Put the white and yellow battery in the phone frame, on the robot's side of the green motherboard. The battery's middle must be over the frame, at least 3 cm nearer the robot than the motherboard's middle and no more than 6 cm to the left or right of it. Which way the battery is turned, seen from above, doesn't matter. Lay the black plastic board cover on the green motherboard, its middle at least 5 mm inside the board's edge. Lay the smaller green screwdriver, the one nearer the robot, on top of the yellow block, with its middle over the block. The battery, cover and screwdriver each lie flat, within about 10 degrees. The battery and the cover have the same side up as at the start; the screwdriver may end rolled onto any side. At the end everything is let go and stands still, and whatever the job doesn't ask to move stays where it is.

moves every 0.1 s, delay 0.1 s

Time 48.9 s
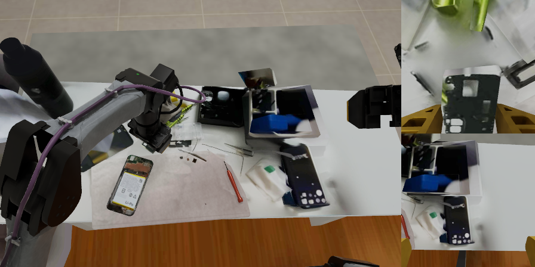C564 R582603314498588548600500506093 L472675329499600497581499442040

L496454495502515499500
L494461491502521498500
L494463490503525498500
L493467489504528497500
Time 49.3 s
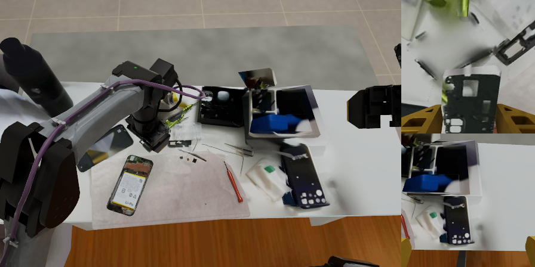C564 R582603314498588548600500506093 L471670327498600495573498431040

L492471488504529498500
L493474490504530497500
L495475494505531496500
L496475496506531496500
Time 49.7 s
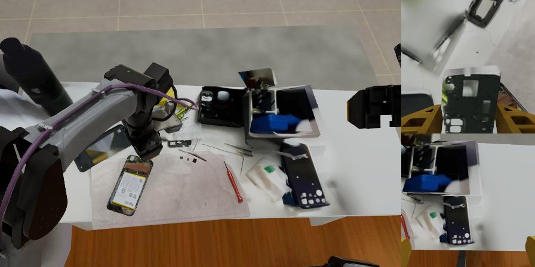C564 R582603314498588548600500506093 L468668321497600492552495415040

L496475497507531495500
L495475497507531495500
L496475497507531495500
L496475498507530495500
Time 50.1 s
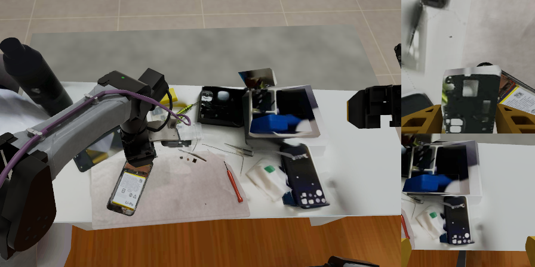C564 R582603314498588548600500506093 L466668317497600492526493404040

L495476498507530495500
L495478497507530496500
L495479497506530496500
L495483499506527496500
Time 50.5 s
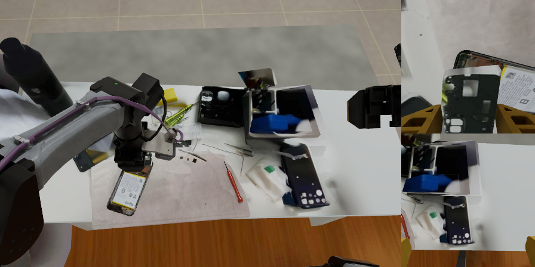C564 R582603314498588548600500506093 L464667313497600492498492400040

L496488501506523496500
L498488503507516496500
L499488506507511496500
L501487508507507496500
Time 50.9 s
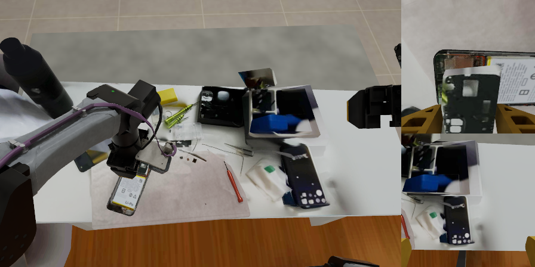C564 R582603314498588548600500506093 L463669311496600492477491403040

L501487509507506496500
L501488508507504496500
L501489507506503497500
L501489508506502497500
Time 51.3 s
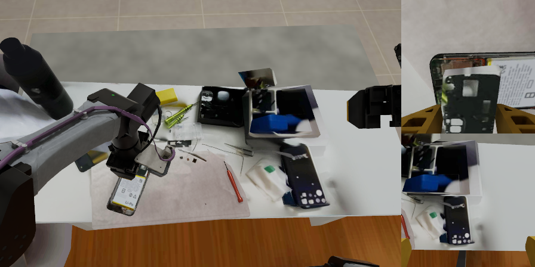C564 R582603314498588548600500506093 L462671311497600493472492404040

L502486508506501497500
L501486508506501497500
L501485507506501497500
L501484507505501497500
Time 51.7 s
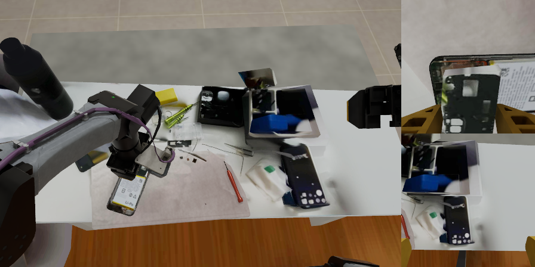C564 R582603314498588548600500506093 L462672311497600493472493404040

L501483507505501497500
L501482507505501497500
L501483507505500497500
L502486506504500498500
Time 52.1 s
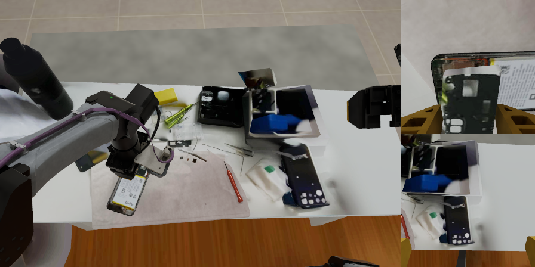C564 R582603314498588548600500506093 L462671311498600495471495404040

L502492503
L502497502
L501499502
L501499502
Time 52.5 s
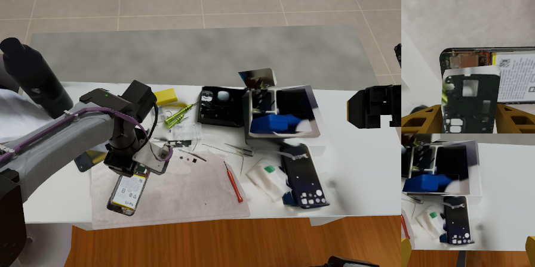C564 R582603314498588548600500506093 L462668312500600498471498404040

hold
hold
hold
hold
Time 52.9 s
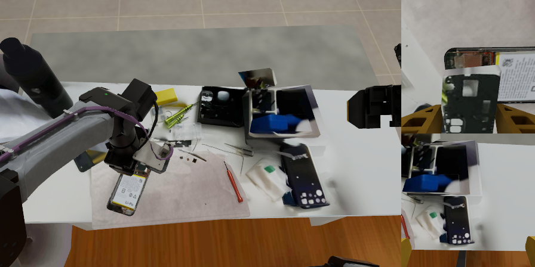C564 R582603314498588548600500506093 L463668313500600499471499404040

L500501498
L500501498
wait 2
L500503499
L500506499
L500510499
L500513499
L500515498
L500518498
L500521498
L499523497
L499521497
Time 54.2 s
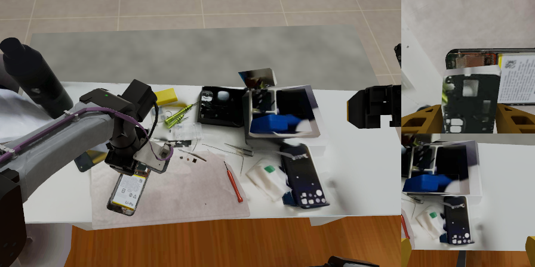C564 R582603314498588548600500506093 L463668313501600500471500404040

L499521497
L499521497
L499520496
L498520495497500501500
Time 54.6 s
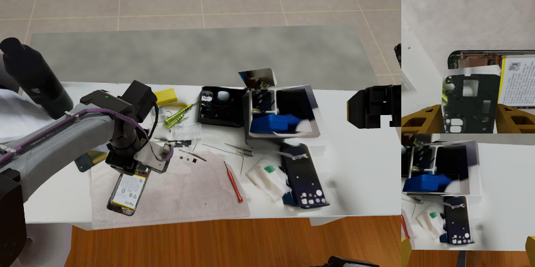C564 R582603314498588548600500506093 L463669314501600501471501404040

L498520495497500502500
L498519495497500502500
L499519495497500502500
L498516496
